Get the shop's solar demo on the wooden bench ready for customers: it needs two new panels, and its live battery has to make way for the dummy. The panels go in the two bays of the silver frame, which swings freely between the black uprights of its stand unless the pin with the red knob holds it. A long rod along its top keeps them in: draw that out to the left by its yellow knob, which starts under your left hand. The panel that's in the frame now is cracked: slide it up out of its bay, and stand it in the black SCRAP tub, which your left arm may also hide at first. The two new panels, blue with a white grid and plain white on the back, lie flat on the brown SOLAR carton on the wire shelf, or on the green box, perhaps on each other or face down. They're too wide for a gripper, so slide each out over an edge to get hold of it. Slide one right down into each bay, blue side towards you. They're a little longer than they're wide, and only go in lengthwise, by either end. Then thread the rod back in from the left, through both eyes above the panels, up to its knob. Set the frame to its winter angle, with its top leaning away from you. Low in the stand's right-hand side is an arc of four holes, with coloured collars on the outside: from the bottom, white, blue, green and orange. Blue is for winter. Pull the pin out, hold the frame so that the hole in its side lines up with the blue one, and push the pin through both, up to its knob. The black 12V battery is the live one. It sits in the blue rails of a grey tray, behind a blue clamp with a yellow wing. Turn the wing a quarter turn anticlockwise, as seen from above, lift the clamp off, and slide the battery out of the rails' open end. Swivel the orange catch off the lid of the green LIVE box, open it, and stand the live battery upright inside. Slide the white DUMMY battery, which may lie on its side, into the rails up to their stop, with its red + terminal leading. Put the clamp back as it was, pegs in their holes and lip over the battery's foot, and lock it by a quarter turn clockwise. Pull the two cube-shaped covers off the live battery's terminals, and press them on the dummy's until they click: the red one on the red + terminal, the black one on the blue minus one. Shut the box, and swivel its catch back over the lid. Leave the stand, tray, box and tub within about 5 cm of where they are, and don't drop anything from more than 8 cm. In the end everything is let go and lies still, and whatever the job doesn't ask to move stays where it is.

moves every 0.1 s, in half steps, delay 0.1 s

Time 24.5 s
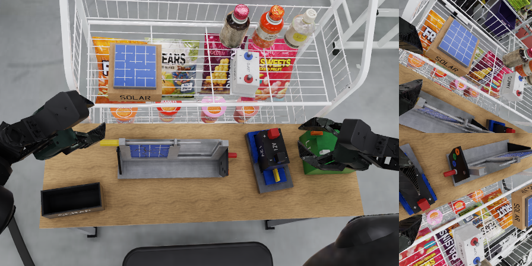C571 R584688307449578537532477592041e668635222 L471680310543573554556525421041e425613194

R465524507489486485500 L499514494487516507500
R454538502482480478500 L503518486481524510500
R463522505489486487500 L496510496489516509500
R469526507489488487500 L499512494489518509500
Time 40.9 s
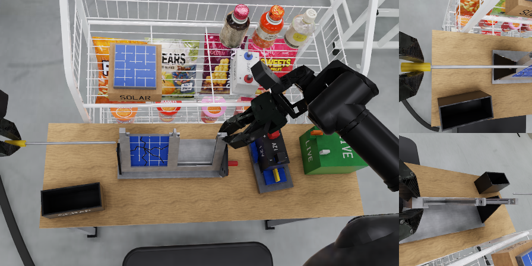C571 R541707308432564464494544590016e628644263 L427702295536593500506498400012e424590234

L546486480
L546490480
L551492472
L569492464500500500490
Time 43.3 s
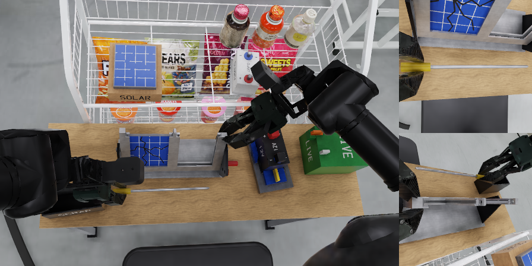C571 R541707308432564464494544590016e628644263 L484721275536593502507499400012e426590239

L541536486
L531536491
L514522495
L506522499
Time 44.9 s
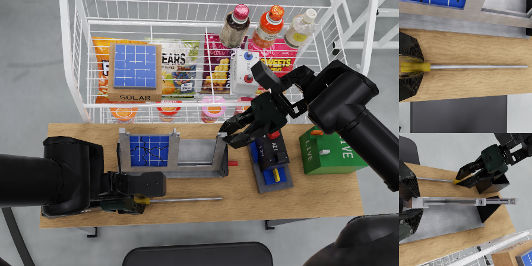C571 R541707308432564464494544590016e628644263 L496738272537593501506498400012e436602252

L500500500
hold
L498502504
L498500504
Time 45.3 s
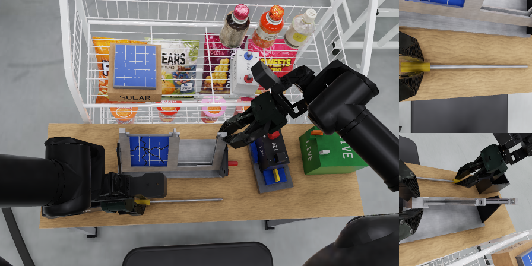C571 R541707308432564464494544590016e628644263 L496738272536593500506498400012e436602253

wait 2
R500500500500500500515 L498500502500500500519
R500500500500500500515 L498500502500500500519
R519482510500500500512 L498500502500500500516
R540462520500500500505 L498500502500500500508
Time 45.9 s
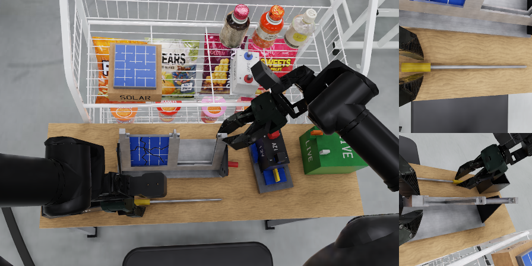C571 R541706308432564464494544589027e629644263 L496738272536593500506498400025e435601252

R546460520504504500500 L500470502
R539468508506506503500 L500440502
R520484496 L502454502
R525488490508506501500 L504462504498500498500
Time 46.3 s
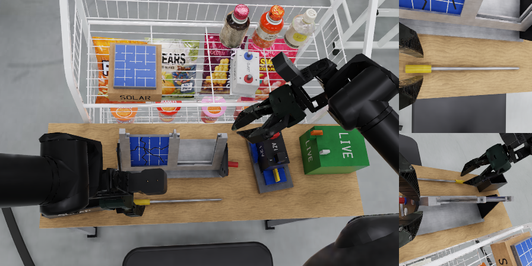C571 R550700312431564468497542591030e636642261 L496731273536593501506499400030e433597250

R533486485512510501500 L499456508494500497500
R554484477516516501500 L502450522494498495500
R557480469520520504500 L502456526494498495500
R545486472516514503500 L502470520494500495500
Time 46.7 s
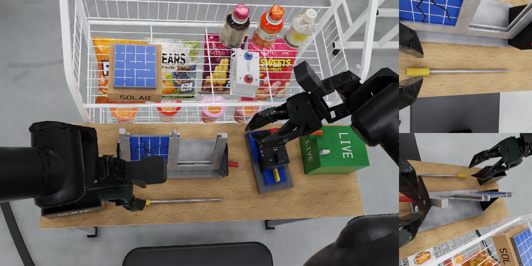C571 R559697310428566482506532594030e646643251 L496722275539592497507494400030e431592248

R535488473514510503500 L505464535493500493500
R538484475516514503500 L504452545489498493500
R549486472516516501500 L505444559491498493500
R526490478510508501500 L503468536494498495500
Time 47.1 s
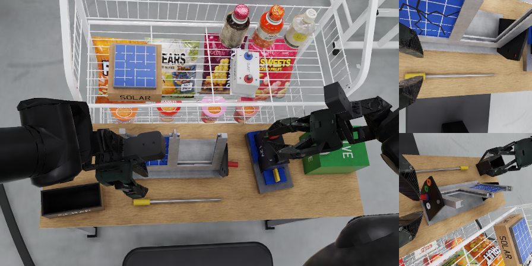C571 R568695305425567498517521596030e658642236 L497714281543590490507486401030e432589249

R526492478510508503500 L501468536494498495500
R538486479514514503500 L503456538489498493500
R551490472514516501500 L505444559489498491500
R526492480510508501500 L503468536494500495500
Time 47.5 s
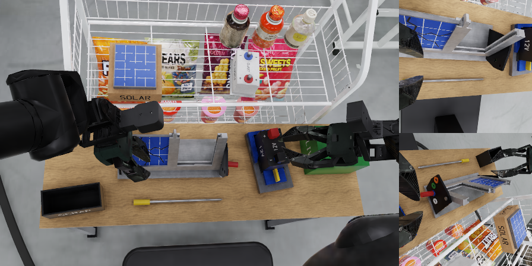C571 R576693302425565512526512596030e665638224 L498705289548586484507478403030e433586251

R526492478510508501500 L500470540494498495500
R538486479514514503500 L504462543487498491500
R543490474512514501500 L503458554489498491500
R528494478508508501500 L501474536492498495500
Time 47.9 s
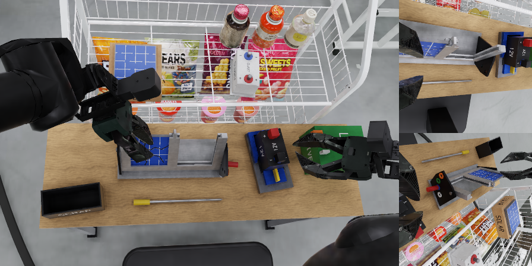C571 R583691299426563525534503594030e669633212 L499697297553582478507471405030e437585255

R509496489 L501496532492498495500
R502500496 L503510528490500495500
L501516528492498497500
L502512522494498495500
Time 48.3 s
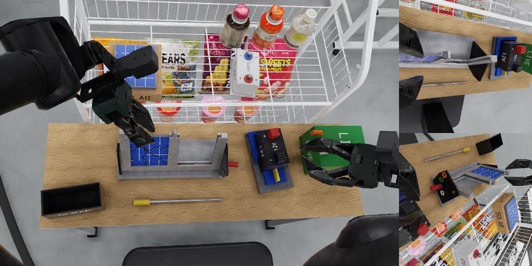C571 R586690297427562528536501593030e671631206 L500696304556579474506465407030e441587260

L500510518
L501510514496500498500
L503508512494500497500
L501508512
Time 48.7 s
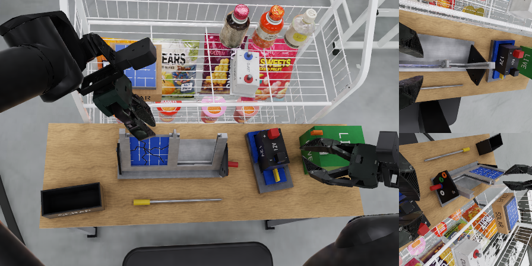C571 R586690297427562528536501593030e671631206 L500697307558576472506462408030e444591263

L501508514496500498500
L503506510
L502506504
hold
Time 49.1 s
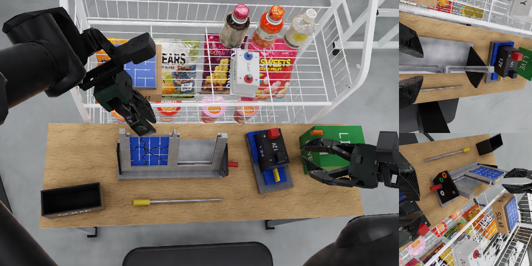C571 R586690297427562528536501593030e671631206 L500698310559575470506460409030e447594265

hold
hold
L503510492
L505518486
L505520484
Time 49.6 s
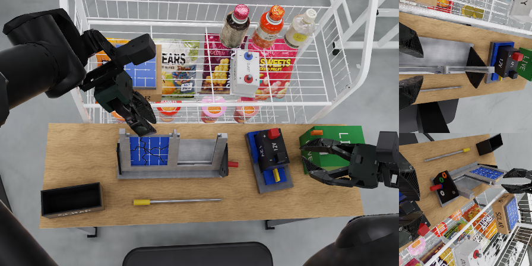C571 R586690297427562528536501593030e671631206 L501699309559575471506460409030e447594265

L503520484
L499520486500500500500
L499520486
L499514490
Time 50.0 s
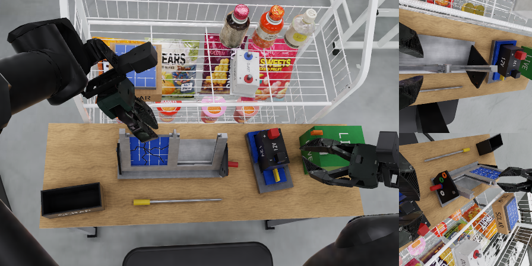C571 R586690297427562528536501593030e671631206 L502703307559575471505460409030e447596265

L499512492
L499514492
L497516490
L497516492
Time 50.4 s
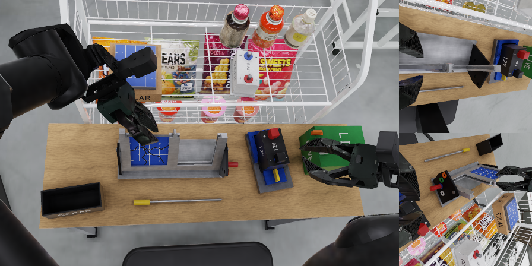C571 R586690297427562528536501593030e671631206 L502705306560575471505460409030e447597265

L499516492
L499512494
L498506496
L496504498
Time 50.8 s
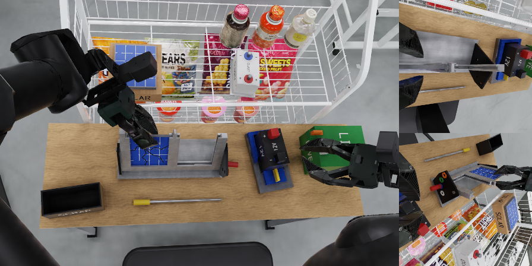C571 R586690297427562528536501593030e671631206 L502707305560575471505460409030e447598265

L496502498
hold
hold
hold
L500500500500500500470
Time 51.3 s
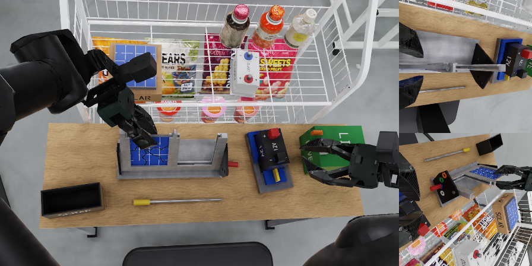C571 R586690297427562528536501593030e671631206 L502707305559575470505460409030e447598265

L500500500500500500470
L500500500500500500478
L500500500500500500495
L499462516500500500495
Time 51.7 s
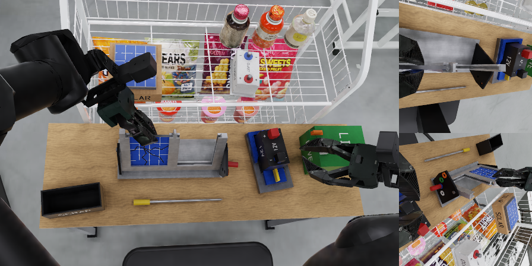C571 R586690297427562528536501593030e671631206 L502707305559575470505460409006e447597265

L497424534500500500495
L498400546
L500402546
L500404544
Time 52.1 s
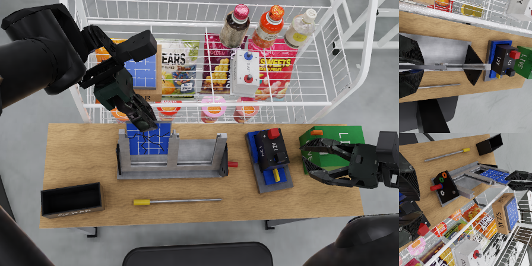C571 R586690297427562528536501593030e671631206 L501693310559575470505459409006e446591265

L500406544
L497420532
L492434521502498500495
L480446500
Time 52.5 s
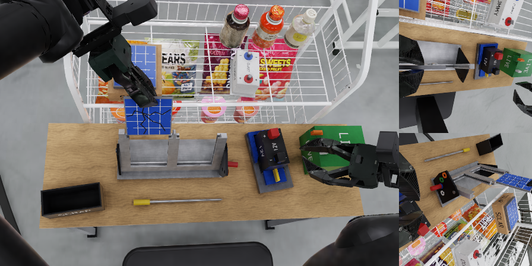C571 R586690297427562528536501593030e671631206 L500677317559575470506459409006e446583264

L471450487500496498495
L457472470498494498495
L449490459
L446500451496496500495
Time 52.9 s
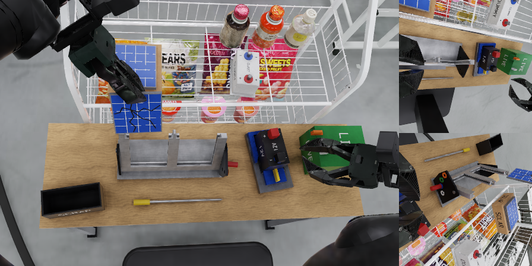C571 R586690297427562528536501593030e671631206 L492669313560575472508459409006e440578258

L452510456496496500495
L452522458498496500495
L452528458498496500495
L472516475
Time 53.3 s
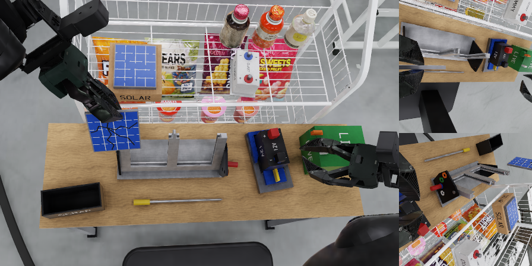C571 R586690297427562528536501593030e671631206 L483672305561574472511458410006e434579250

L472518475498498498495
L463526469498498498495
L448536457496494500495
L470522473
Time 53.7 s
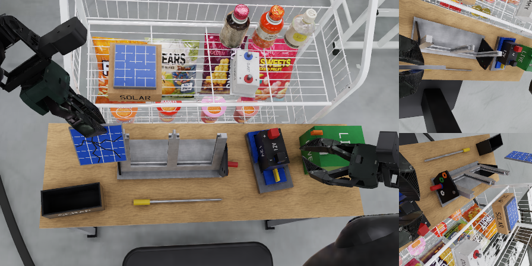C571 R586690297427562528536501593030e671631206 L475677299562574473512456411006e430582245

L470520475
L461526468500498498495
L451534460496494500495
L468524473
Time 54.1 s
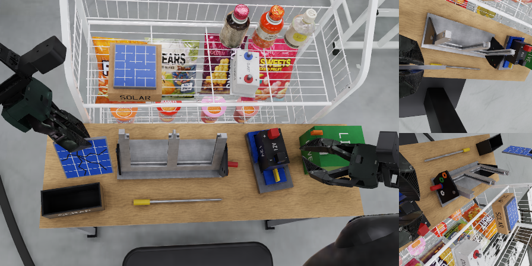C571 R586690297427562528536501593030e671631206 L467682292563573473514456411006e427585240

L478516482498498500495
L476516480
L474518478498496500495
L479514484
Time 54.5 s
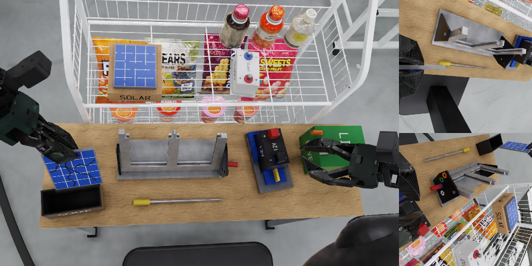C571 R586690297427562528536501593030e671631206 L461687287563573473516454412006e425587236

L485510489
L487508491
L489508491
L489508491
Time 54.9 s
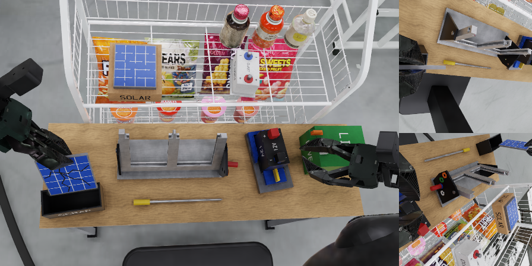C571 R586690297427562528536501593030e671631206 L458689284563573474517454413006e425588235

L489506491498498500495
L489506491
L493504493
L498502498
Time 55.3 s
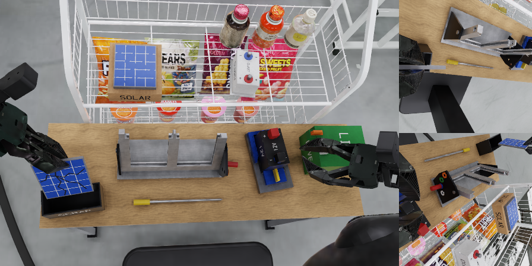C571 R586690297427562528536501593030e671631206 L456690283563573474517454413006e424589234

hold
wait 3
L500524496
L501548492
L499562486
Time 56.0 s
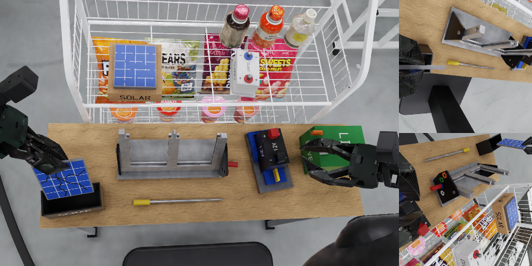C571 R586690297427562528536501593030e671631206 L456694282564573474517454413006e425590235

L499562488
L501536492
L501530492498502502495
L500534496
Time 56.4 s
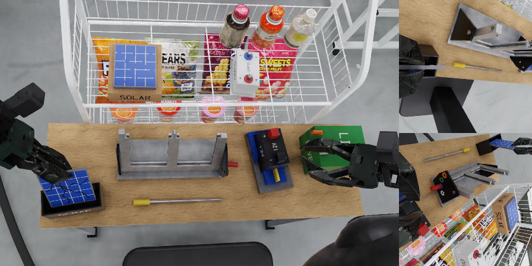C571 R586690297427562528536501593030e671631206 L456703280564572473517453413006e427595239

L501538494
L498522496
L500518498
L500518500
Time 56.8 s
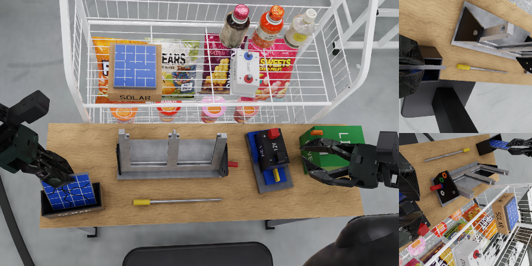C571 R586690297427562528536501593030e671631206 L456709279563573472517453414006e428598242

L500518498
L500516498
L500514500
L500514500
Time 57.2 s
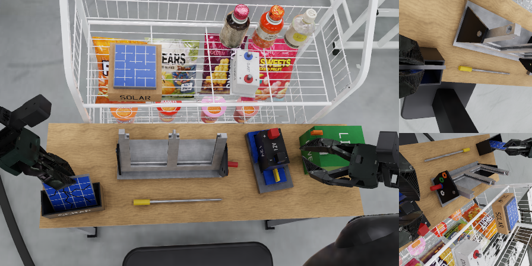C571 R586690297427562528536501593030e671631206 L456712278563573472517453413006e429600243

L500514500500502500495
L502510500
L502504500
hold
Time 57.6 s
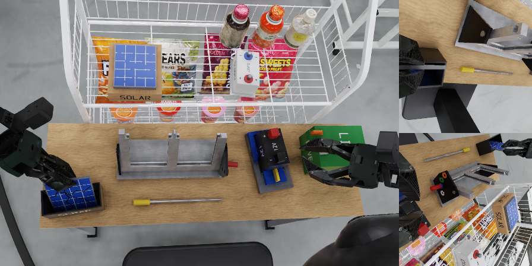C571 R586690297427562528536501593030e671631206 L456715278563573471516452413006e430603244

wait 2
L500500502500500500525
L500500500500500500525
L499472514500498500522
L498446528500498500510
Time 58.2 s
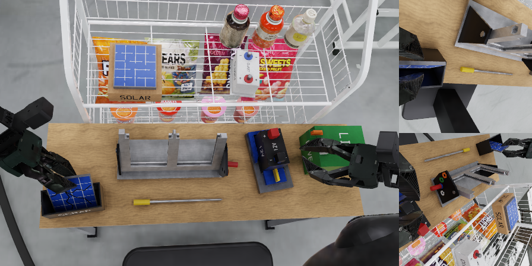C571 R586690297427562528536501593030e671631206 L456714278563573472516452414024e430602244

L501446538502496502500
L509460535504492502500
L523470540504486504500
L532476547503480506500
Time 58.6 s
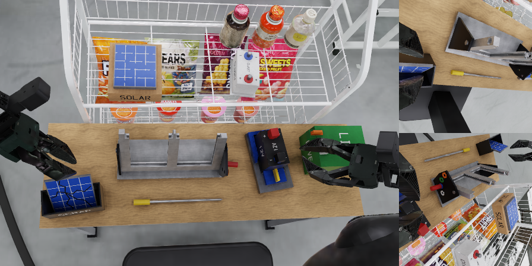C571 R586690297427562528536501593030e671631206 L458705286563574476521454414030e429596243

L541476554505478507500
L541478554505476507500
L544480550505478507500
L544478552505478507500
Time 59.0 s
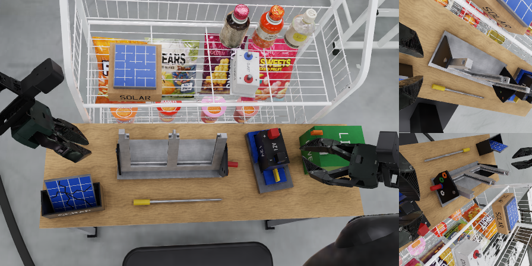C571 R586690297427562528536501593030e671631206 L465701297562578490538459417030e428591242

L545478554505476507500
L543478554505476507500
L544478552505478507500
L543478554505478509500
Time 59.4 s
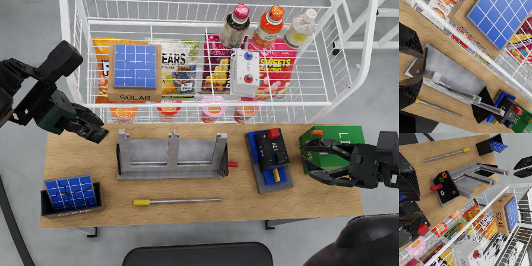C571 R586690297427562528536501593030e671631206 L473698307559581502553464423030e428587243

L544480552503478508500
L541480554505476507500
L537482558505474509500
L530486547505480507500
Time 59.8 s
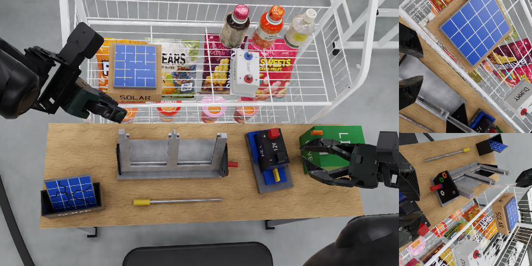C571 R586690297427562528536501593030e671631206 L481694320551584518571471436030e431584247

L525488552505478509500
L519492560505470510500
L516492546505482507500
L506498547505480507500
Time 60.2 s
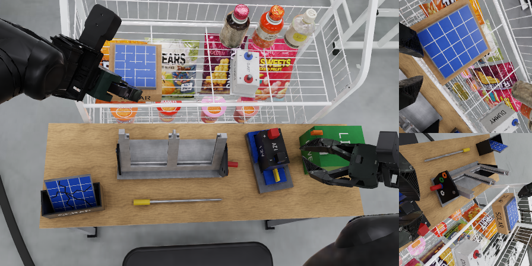C571 R586690297427562528536501593030e671631206 L487691332542586530583478448030e434583252

L500502562505468510500
L506496547503480506500
L500498546505480507500
L492502564507468511500
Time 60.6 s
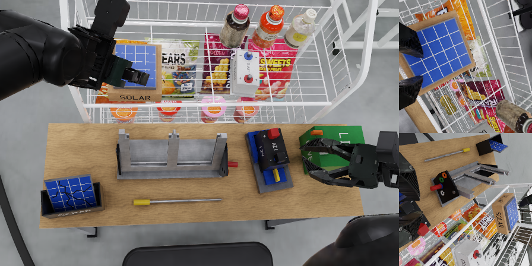C571 R586690297427562528536501593030e671631206 L487691342531587539591484463030e438584257

L502502544505480507500
L498502546505480507500
L490504561505470509500
L502500546504480504500
